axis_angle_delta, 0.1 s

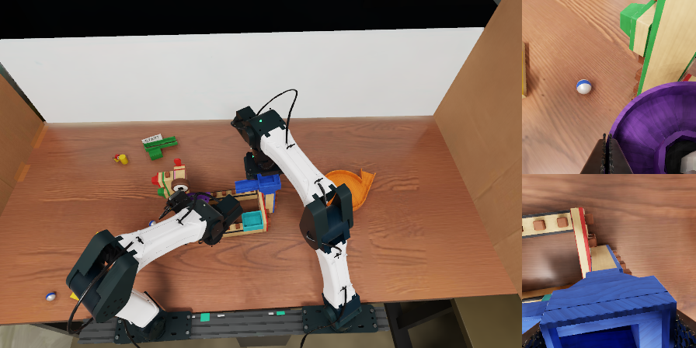R 365 -72 203, 16 -11 -98, 8 -99 13, 66. L 267 187 138, 54 61 -58, 71 -70 -7, 4. Camera -150 -30 964, 56 -2 -83, -4 -100 0

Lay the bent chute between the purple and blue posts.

right position: -0.2 -0.3 -0.2; rotation: 0.43 0.88 0.21 1.0; gripper: 2.4
left position: -0.3 -0.1 -0.9; rotation: -0.45 0.89 0.01 2.3; gripper: 0.0
